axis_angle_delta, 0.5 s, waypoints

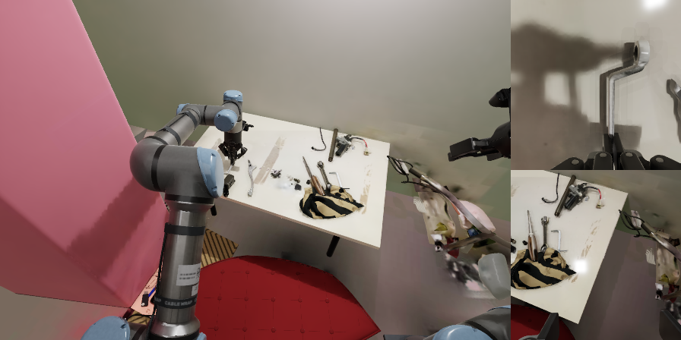R 370 -445 444, 49 1 -87, 2 -100 0, 88. L 746 184 28, -20 6 -98, -28 -96 0, 5. Camera -103 42 911, 67 3 -74, 3 -100 -2

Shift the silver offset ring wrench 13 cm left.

left position: 0.1 12.2 1.6; rotation: 0.50 -0.22 -0.84 11.5; gripper: 0.0
